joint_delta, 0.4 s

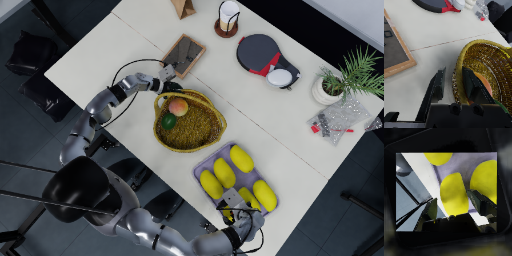R joints -73 -89 97 35 36 -19 74, 221 -337 54, -8 23 -97, 96 -25 -14, 66. L joints -74 39 -55 56 -72 34 -32, 445 100 70, 57 -61 -55, -49 -79 38, 31. Camera 146 -216 1075, 20 18 -96, 65 -76 0

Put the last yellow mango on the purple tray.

R365403458316446670580499 L496529508462489521497504
